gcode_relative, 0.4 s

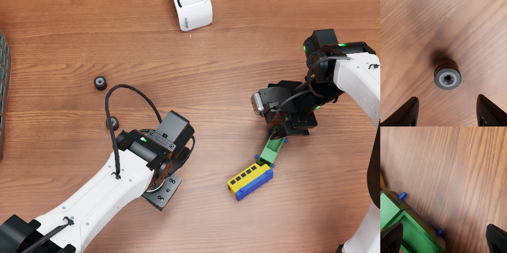R 328 -142 66, -12 49 -86, 98 19 -2, 70. L 188 114 69, -1 1 -100, -58 -81 -1, 45. Camera 24 60 916, 33 -3 -94, -4 -100 2

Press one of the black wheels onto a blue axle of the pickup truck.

T1 G91 G1 X-3.1 Y-0.2 Z-0.3 A-0.2 B0.1 C1.0 S92.1
T2 G91 G1 X0.0 Y0.0 Z0.0 A0.0 B0.0 C0.0 S44.5
